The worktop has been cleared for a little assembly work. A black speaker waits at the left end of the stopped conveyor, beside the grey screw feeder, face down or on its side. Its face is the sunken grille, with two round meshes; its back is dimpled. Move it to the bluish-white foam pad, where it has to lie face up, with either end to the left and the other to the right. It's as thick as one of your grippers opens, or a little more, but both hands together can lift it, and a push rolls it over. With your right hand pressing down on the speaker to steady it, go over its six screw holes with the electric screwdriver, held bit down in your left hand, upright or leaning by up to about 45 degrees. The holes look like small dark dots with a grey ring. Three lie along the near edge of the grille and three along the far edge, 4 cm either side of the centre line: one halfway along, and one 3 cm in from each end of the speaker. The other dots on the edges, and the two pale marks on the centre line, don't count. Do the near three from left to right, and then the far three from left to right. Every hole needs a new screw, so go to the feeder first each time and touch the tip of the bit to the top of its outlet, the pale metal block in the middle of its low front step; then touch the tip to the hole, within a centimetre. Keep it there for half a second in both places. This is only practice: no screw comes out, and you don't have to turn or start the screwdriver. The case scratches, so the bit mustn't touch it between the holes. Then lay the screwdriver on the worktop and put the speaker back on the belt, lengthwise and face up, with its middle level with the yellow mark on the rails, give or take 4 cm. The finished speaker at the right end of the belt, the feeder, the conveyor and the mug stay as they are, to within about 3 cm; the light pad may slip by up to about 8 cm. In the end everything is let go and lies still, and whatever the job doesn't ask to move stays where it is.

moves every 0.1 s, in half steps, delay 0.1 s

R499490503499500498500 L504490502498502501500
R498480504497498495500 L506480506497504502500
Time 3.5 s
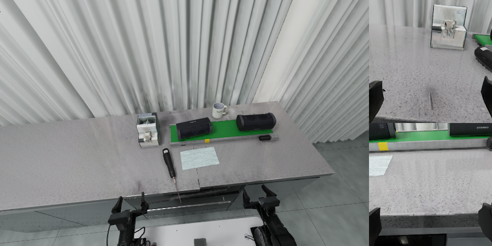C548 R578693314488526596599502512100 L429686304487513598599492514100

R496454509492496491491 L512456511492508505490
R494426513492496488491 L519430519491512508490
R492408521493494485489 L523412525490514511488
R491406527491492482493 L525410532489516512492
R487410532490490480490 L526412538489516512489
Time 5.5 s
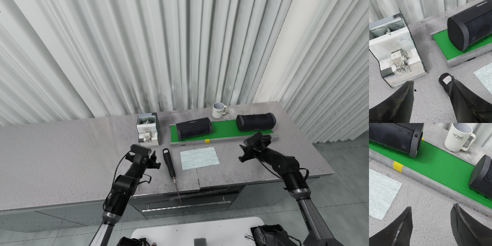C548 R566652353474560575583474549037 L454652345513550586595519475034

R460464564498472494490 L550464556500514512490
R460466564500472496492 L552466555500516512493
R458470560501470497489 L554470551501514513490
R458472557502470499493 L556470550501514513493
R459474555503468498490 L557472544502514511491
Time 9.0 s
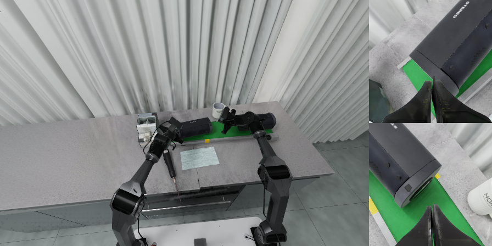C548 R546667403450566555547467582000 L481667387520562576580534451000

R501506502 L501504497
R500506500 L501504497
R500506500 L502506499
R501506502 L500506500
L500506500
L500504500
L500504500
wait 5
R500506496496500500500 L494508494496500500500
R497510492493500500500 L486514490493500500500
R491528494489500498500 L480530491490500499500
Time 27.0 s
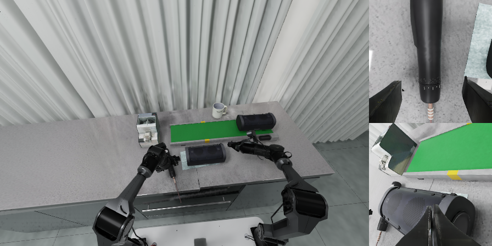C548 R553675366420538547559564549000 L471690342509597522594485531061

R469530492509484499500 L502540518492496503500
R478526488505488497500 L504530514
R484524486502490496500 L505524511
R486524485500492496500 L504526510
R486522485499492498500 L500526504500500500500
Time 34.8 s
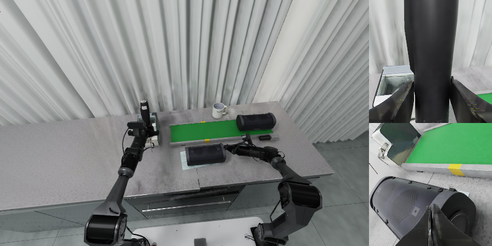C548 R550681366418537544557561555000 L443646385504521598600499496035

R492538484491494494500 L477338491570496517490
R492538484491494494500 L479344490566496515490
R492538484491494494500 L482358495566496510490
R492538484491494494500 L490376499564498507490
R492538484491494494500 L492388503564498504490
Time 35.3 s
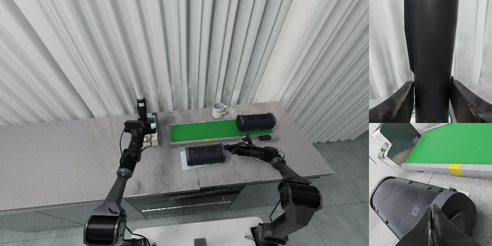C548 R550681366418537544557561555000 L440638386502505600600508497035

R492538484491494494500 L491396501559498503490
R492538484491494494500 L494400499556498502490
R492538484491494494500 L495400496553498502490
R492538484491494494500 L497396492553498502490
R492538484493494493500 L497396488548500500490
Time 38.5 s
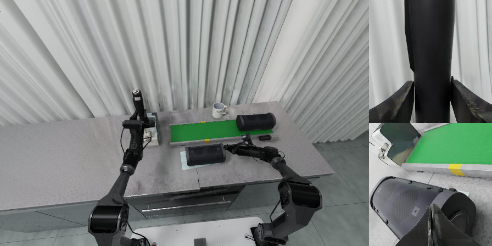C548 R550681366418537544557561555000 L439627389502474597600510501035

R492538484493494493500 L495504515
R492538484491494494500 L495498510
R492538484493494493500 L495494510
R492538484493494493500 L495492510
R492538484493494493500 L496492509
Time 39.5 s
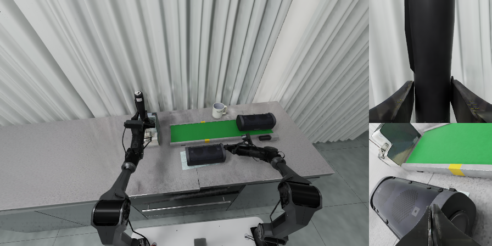C548 R550681366418537544557561555000 L438632392502477597599511501035

R492538484491494494500 L498510511
R492538484493494493500 L500500500500500500490
R492538484493494493500
R492538484493494493500
R492538484493494493500
R492538484493494493500 L499502503
R492538484491494494500 L499504503
R492538484493494493500
R492538484493494493500
R492538484493494493500
R492538484493494493500
R492538484493494493500
R492538484493494493500
R492538484493494493500
R492538484493494493500
R492538484493494493500 L501494497503500501490
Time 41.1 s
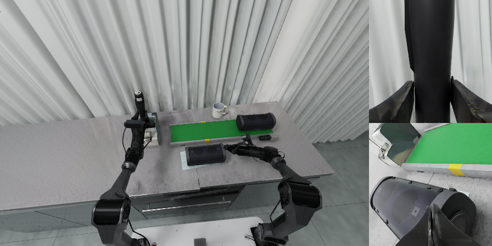C548 R550681366418537544557561555000 L438632393502476597599511501035

R492538484493494493500 L502484492506500501490
R492538484493494493500 L508464486508500502490
R492538484493494493500 L512444478511502502490
R492538484493494493500 L528436466511506502490
R492538484493494493500 L542430454511508502490
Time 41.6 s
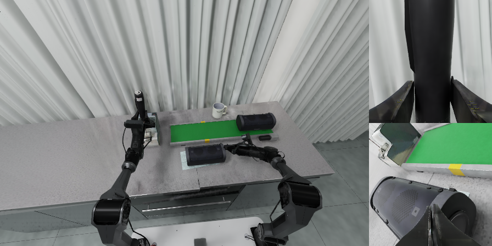C548 R550681366418537544557561555000 L439630392502475597599511501035

R492538484493494493500 L561438442511514502490
R492538484493494493500 L572456438510518501490
R492538484493494493500 L572478438506520501490
R492538484493494493500 L573488439506520501490
R492538484493494493500 L570488439506520501490
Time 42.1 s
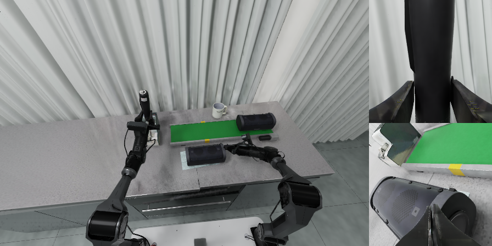C548 R550681366418537544557561555000 L451624382512472595599513491035

R492538484493494493500 L572486438507520500490
R492538484493494493500 L569484437509520499490
R492538484493494493500 L570486439509522499490
R492538484493494493500 L570488439507522500490
R492538484493494493500 L571492440507522500490
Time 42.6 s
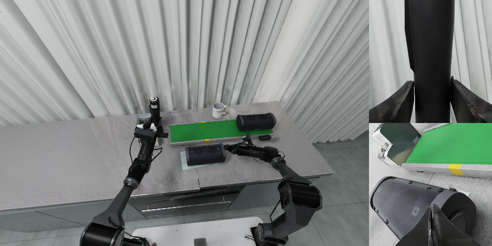C548 R550681366418537544557561555000 L463623371523469592597514480035

R492538484493494493500 L569494442504520500490
R492538484493494493500 L568496443504520500490
R492538484493494493500 L566498444504520500490
R492538484493494493500 L567500445504518500490
R492538484493494493500 L565500446504518500490
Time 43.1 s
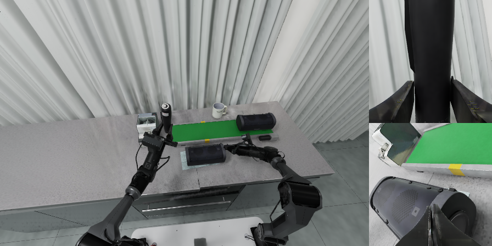C548 R550681366418537544557561555000 L477622360537466586593515466035

R492538484493494493500 L565502446503518501490
R492538484493494493500 L564504448503518501490
R492538484493494493500 L564504448502518499490
R492538484493494493500 L565506449502518499490
R492538484493494493500 L563508450502518499490
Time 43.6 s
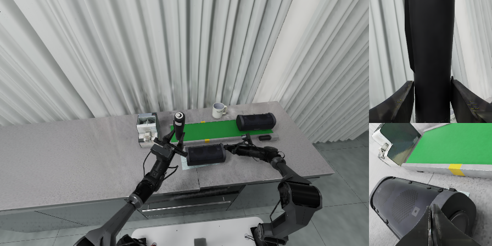C548 R550681366418537544557561555000 L491621348549463579587517454035

R492538484493494493500 L542508469500512500490
R492538484493494493500 L538516474500510500490
R492538484493494493500 L537522476498508501490
R492538484493494493500 L538524478499510503490
R492538484493494493500 L532530487499508503490
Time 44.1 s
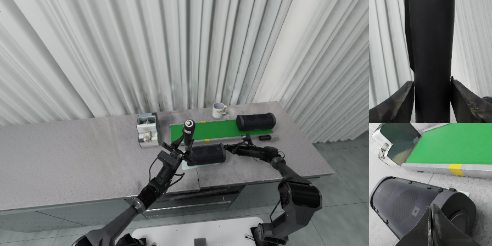C548 R550681366418537544557561555000 L500622340555462574583518447035

R492538484493494493500 L524534497
R492538484493494493500 L522538500
R492538484493494493500 L522540505496502505490
R492538484493494493500 L519540507493502504490
R492538484493494493500 L516532506495502503490
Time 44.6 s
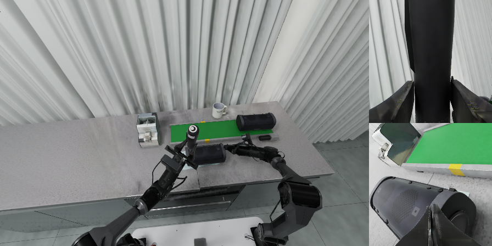C548 R550681366418537544557561555000 L503625338558461572581519445035

R492538484493494493500 L513532509
R492538484493494493500 L511532510
R492538484493494493500 L511532510
R492538484493494493500 L511530510
R492538484493494493500 L510526508495500503490
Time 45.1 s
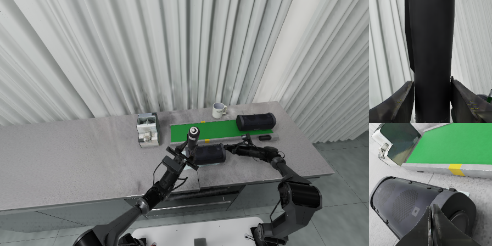C548 R550681366418537544557561555000 L504628338558461571581519445035

R492538484493494493500 L508522509
R492538484493494493500 L509520506
R492538484493494493500 L509518506
R492538484493494493500 L507518507
R492538484493494493500 L507516507
R492538484493494493500 L505512504
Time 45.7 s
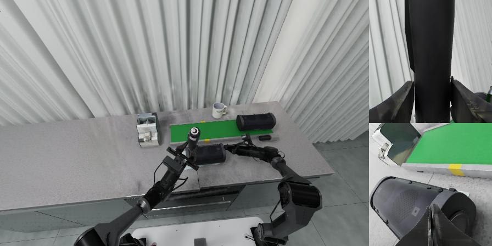C548 R550681366418537544557561555000 L504630339558462572581519445035

R492538484493494493500 L503506501
R492538484493494493500
R492538484493494493500
R492538484493494493500
R492538484493494493500 L502504503497500499490
R492538484493494493500 L503508505496502498490
R492538484493494493500 L506512506
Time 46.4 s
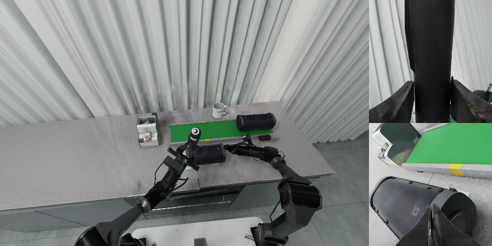C548 R550681366418537544557561555000 L505631339558463572581518444035

R492538484493494493500 L507514507496502500490
R492538484493494493500 L506514506
R492538484493494493500 L506512506496500500490
R492538484493494493500 L506512506
R492538484493494493500 L505512504497500502490
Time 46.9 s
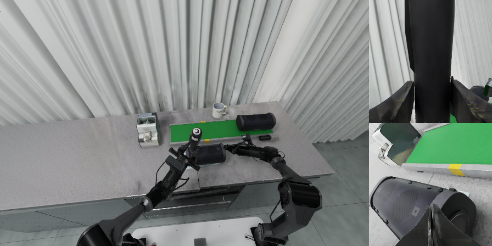C548 R550681366418537544557561555000 L506634341559466573581517443035

R492538484493494493500 L503512505
R492538484493494493500 L503514505498502504490
R492538484493494493500 L504516507496502505490
R492538484493494493500 L500500500500500500490
R492538484493494493500 L500500500
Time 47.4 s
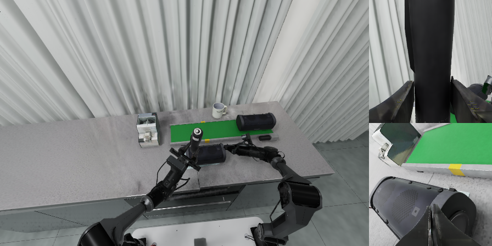C548 R550681366418537544557561555000 L507636341559467573580517443035

R492538484493494493500
R492538484493494493500
R492538484493494493500
R492538484493494493500 L498502504
R492538484493494493500
R492538484493494493500
R492538484493494493500
R492538484493494493500
R492538484493494493500
R492538484493494493500
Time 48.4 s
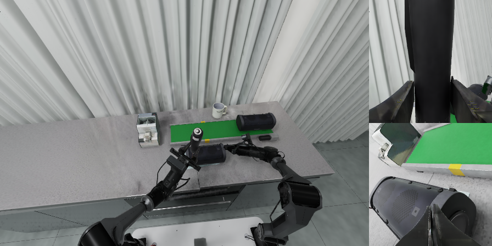C548 R550681366418537544557561555000 L507636341559466573580517443035

R492538484493494493500
R492538484493494493500
R492538484493494493500 L498492494
R492538484493494493500 L495484489504500500490
R492538484493494493500 L491464482506500498490
R492538484493494493500 L487444475510500496490
R492538484493494493500 L477428482508498495490
R492538484493494493500 L467420493507496496490
R492538484493494493500 L455432512504490495490
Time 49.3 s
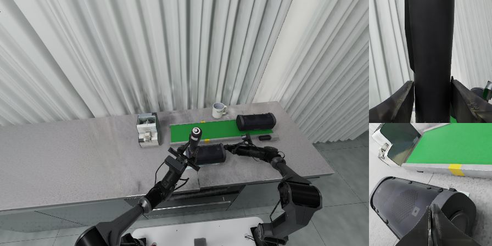C548 R550681366418537544557561555000 L504629339558464573581518444035

R492538484493494493500 L443446527502486496490
R492538484493494493500 L438464540501484497490
R492538484493494493500 L435474544499484498490
R492538484493494493500 L436476545499484498490
R492538484493494493500 L438478544499484498490
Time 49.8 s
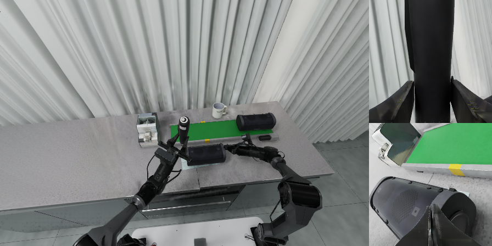C548 R550681366418537544557561555000 L491624348548464580588516455035

R492538484493494493500 L437480547499484498490
R492538484493494493500 L438484551498484497490
R492538484493494493500 L439486553498482497490
R492538484493494493500 L438488551496482498490
R492538484493494493500 L437486550497482499490
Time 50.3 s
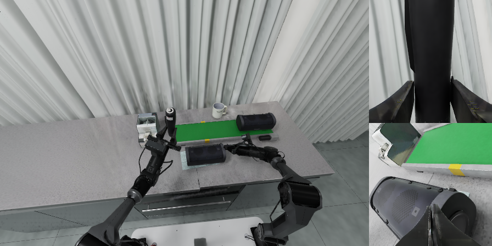C548 R550681366418537544557561555000 L479624358538465586593515465035

R492538484493494493500 L435484551498482497490
R492538484493494493500 L437480550499484498490
R492538484493494493500 L437480550499484498490
R492538484493494493500 L436478548499482498490
R492538484493494493500 L436478545501482497490
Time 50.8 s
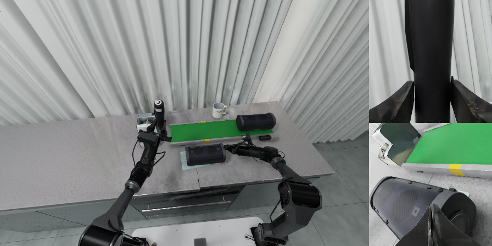C548 R550681366418537544557561555000 L465624371525468591597514478035

R492538484493494493500 L435476544501482497490
R492538484493494493500 L434474545501482497490
R492538484493494493500 L431472544501480497490
R492538484493494493500 L430470542501480497490
R492538484493494493500 L434470537502482496490
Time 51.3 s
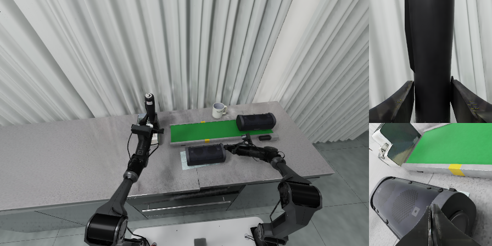C548 R550681366418537544557561555000 L452626382513472595599513490035

R492538484493494493500 L441470530502484496490
R492538484493494493500 L452468521505486497490
R492538484493494493500 L461470510506490498490
R492538484493494493500 L471470502509492499490
R492538484493494493500 L477470498509494499490
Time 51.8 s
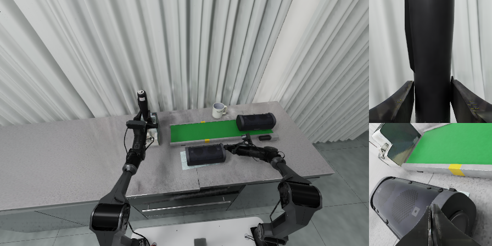C548 R550681366418537544557561555000 L443629390505474597599511498035

R492538484493494493500 L482466495512496500490
R492538484493494493500 L483458492513496499490
R492538484493494493500 L487450487514496500490
R492538484493494493500 L489456486513498501490
R492538484493494493500 L489462486512498500490
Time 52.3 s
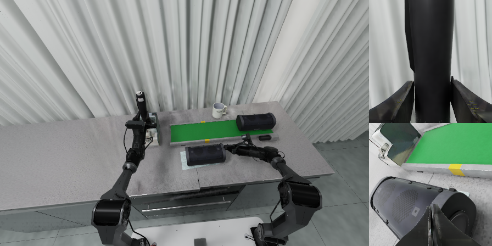C548 R550681366418537544557561555000 L440632392503475597599511500035

R492538484493494493500 L489464486512498500490
R492538484493494493500 L492464484512498500490
R492538484493494493500 L495464484510498501490
R492538484493494493500 L496464483510498501490
R492538484493494493500 L496464483508498502490
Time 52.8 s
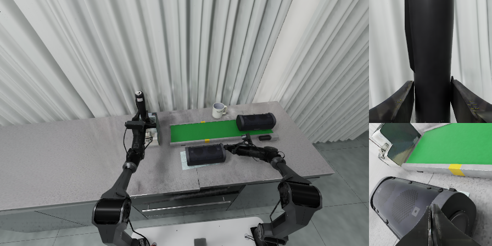C548 R550681366418537544557561555000 L439632392502474596599510501035

R492538484493494493500 L496464483508498502490
R492538484493494493500 L496464483508500502490
R492538484493494493500 L496466483507500500490
R492538484493494493500 L498468485507500500490
R492538484493494493500 L501472487507500500490
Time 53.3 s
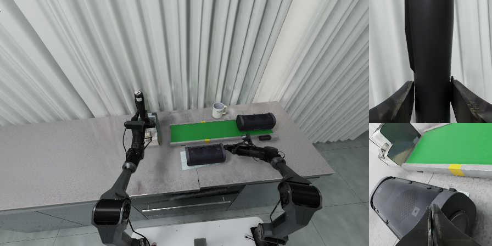C548 R550681366418537544557561555000 L439630392501473596599511502035

R492538484493494493500 L503484493
R492538484493494493500 L502494499
R492538484493494493500
R492538484493494493500
R492538484493494493500
R492538484493494493500 L502504503
R492538484493494493500 L502508506
R492538484493494493500 L501512509
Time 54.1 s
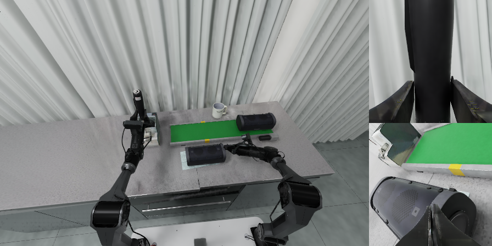C548 R550681366418537544557561555000 L439627390501470595599511502035

R492538484493494493500 L501520513
R492538484493494493500 L502524515496500500490
R492538484493494493500 L501528516493500500490
R492538484493494493500 L501526513493500500490
R492538484493494493500 L501526513493500500490
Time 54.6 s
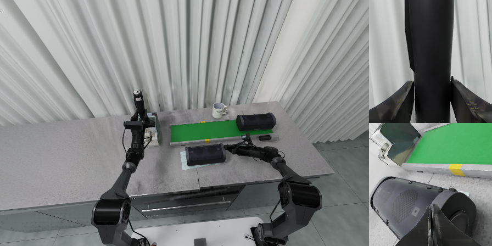C548 R550681366418537544557561555000 L439629391501470595599511502035

R492538484493494493500 L501528513493500500490
R492538484493494493500 L500530514491500501490
R492538484493494493500 L500530514490500499490
R492538484493494493500 L501530513490500499490
R492538484493494493500 L502532515490500499490
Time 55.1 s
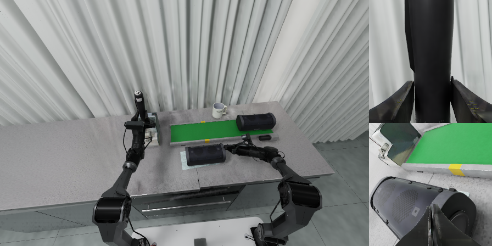C548 R550681366418537544557561555000 L439632393501472596599511502035

R492538484493494493500 L500500500500500500490
R492538484493494493500 L500500500
R492538484493494493500
R492538484493494493500
R492538484493494493500 L501504502
R492538484493494493500 L501504502
R492538484493494493500 L501504502
R492538484493494493500 L501504502
R492538484493494493500 L501504502
R492538484493494493500 L498504501
R492538484493494493500 L498504501
R492538484493494493500 L499504503
R492538484493494493500 L501504502
R492538484493494493500
R492538484493494493500
R492538484493494493500
R492538484493494493500
R492538484493494493500 L499504503
R492538484493494493500 L499506503497500502490
R492538484493494493500 L500510504
R492538484493494493500 L502516506494500502490
R492538484493494493500 L501520509492500503490
R492538484493494493500 L501524509491500501490
R492538484493494493500 L500528512491500501490
R492538484493494493500 L500500500500500500490
R492538484493494493500
R492538484493494493500
R492538484493494493500
R492538484493494493500 L501504502
R492538484493494493500 L501504502
R492538484493494493500 L499504503
R492538484493494493500 L498504501
R492538484493494493500 L501504502
R492538484493494493500 L501504502
R492538484493494493500
R492538484493494493500 L498504501
R492538484493494493500
R492538484493494493500
R492538484493494493500
R492538484493494493500
R492538484493494493500
R492538484493494493500
R492538484493494493500 L502494496
R492538484493494493500 L502484492503500501490
R492538484493494493500 L505464482507502500490
R492538484493494493500 L510444475509502499490
R492538484493494493500 L528438466507506500490
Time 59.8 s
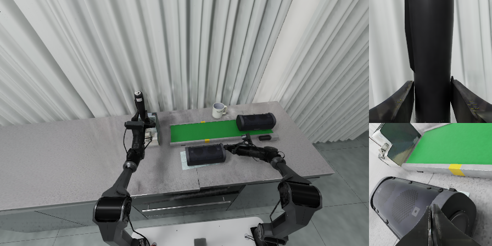C548 R550681366418537544557561555000 L438631393501471596599511502035

R492538484493494493500 L548430456508510502490
R492538484493494493500 L565440446510516501490
R492538484493494493500 L575454443511518502490
R492538484493494493500 L577472442508520502490
R492538484493494493500 L578480443509520504490
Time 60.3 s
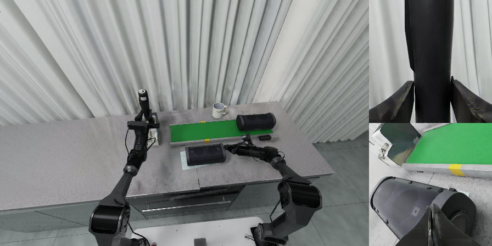C548 R550681366418537544557561555000 L450625385510469595599512494035

R492538484493494493500 L578480443508520502490
R492538484493494493500 L577478442510522501490
R492538484493494493500 L576476440512522500490
R492538484493494493500 L576476440512522500490
R492538484493494493500 L577480442510520501490
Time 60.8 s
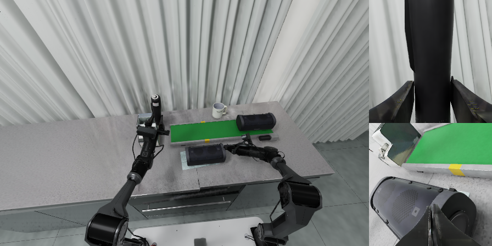C548 R550681366418537544557561555000 L464625377522468592597513482035

R492538484493494493500 L576482444510520501490
R492538484493494493500 L576484444510520501490
R492538484493494493500 L572486445510520501490
R492538484493494493500 L572488445508520502490
R492538484493494493500 L572488445507518500490
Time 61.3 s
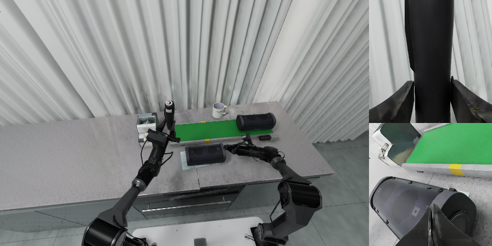C548 R550681366418537544557561555000 L480624367535465587594515468035

R492538484493494493500 L573488447508518502490
R492538484493494493500 L573490447507518500490
R492538484493494493500 L569492449507518500490
R492538484493494493500 L569492449506518498490
R492538484493494493500 L568492450506518498490
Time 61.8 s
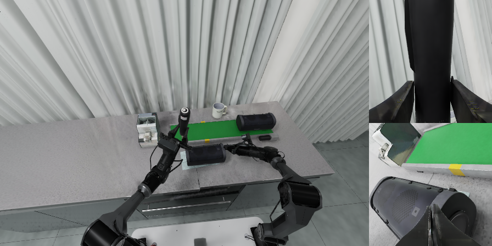C548 R550681366418537544557561555000 L496624357547463580588518456035

R492538484493494493500 L568492450506518498490
R492538484493494493500 L568494450504518500490
R492538484493494493500 L569496452504518500490
R492538484493494493500 L571500452504518500490
R492538484493494493500 L573500454504518500490
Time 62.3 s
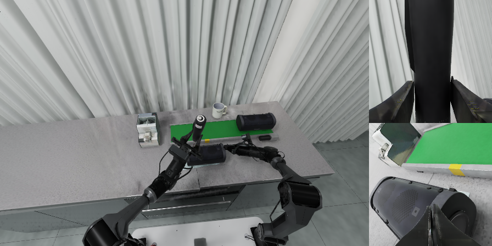C548 R550681366418537544557561555000 L510623346558461571581521446035

R492538484493494493500 L550500471503512501490
R492538484493494493500 L544504477503512501490
R492538484493494493500 L541504479503510498490
R492538484493494493500 L541504479503510498490
R492538484493494493500 L536512482503508498490
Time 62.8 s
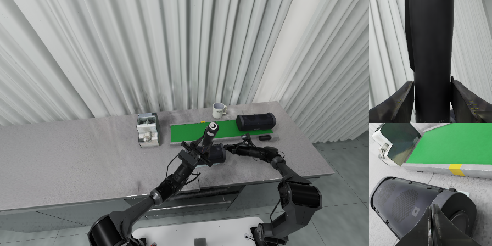C548 R550681366418537544557561555000 L522626339565461565575522438035

R492538484493494493500 L524512489503506498490
R492538484493494493500 L516512495
R492538484493494493500 L512514497
R492538484493494493500 L513516494
R492538484493494493500 L511514495
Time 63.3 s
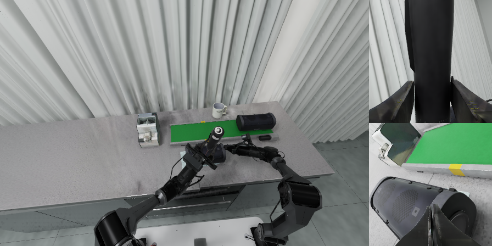C548 R550681366418537544557561555000 L525629338566460563574523437035

R492538484493494493500 L506514498
R492538484493494493500 L503516501
R492538484493494493500 L501516502
R492538484493494493500 L501512502
R492538484493494493500 L500506500
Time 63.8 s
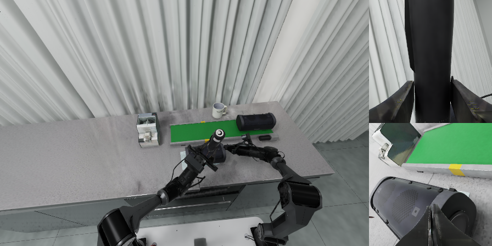C548 R550681366418537544557561555000 L526632338567460563574523437035

R492538484493494493500
R492538484493494493500
R492538484493494493500
R492538484493494493500
R492538484493494493500
R492538484493494493500
